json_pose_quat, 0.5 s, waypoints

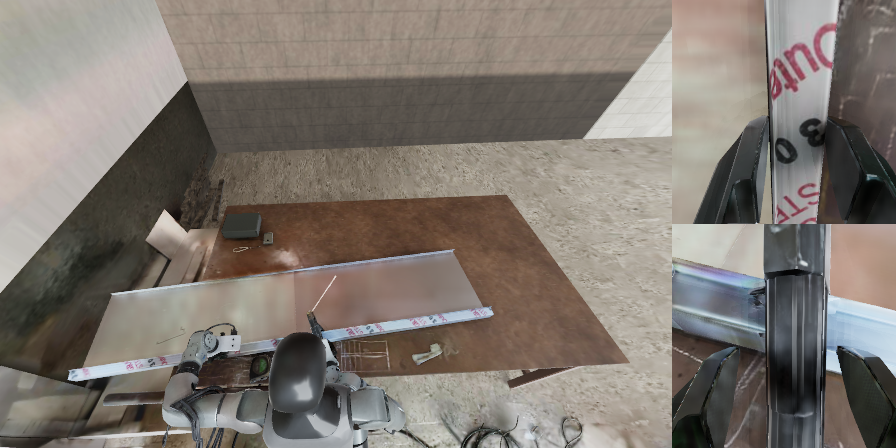R 209 -6 54, 78 31 -54, 38 -92 2, 53. L 197 343 39, 7 -12 -99, -99 -12 -6, 30. Camera -69 -64 1052, 66 0 -75, -1 -100 0
{"right": {"position": [0.209, -0.006, 0.054], "rotation": [0.083, -0.860, -0.177, -0.472], "gripper": 0.053}, "left": {"position": [0.197, 0.343, 0.039], "rotation": [0.021, 0.744, -0.664, 0.068], "gripper": 0.030}}

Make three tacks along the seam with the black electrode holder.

{"right": {"position": [0.206, -0.008, 0.047], "rotation": [0.082, -0.858, -0.178, -0.475], "gripper": 0.052}, "left": {"position": [0.196, 0.341, 0.037], "rotation": [0.027, 0.743, -0.665, 0.072], "gripper": 0.000}}
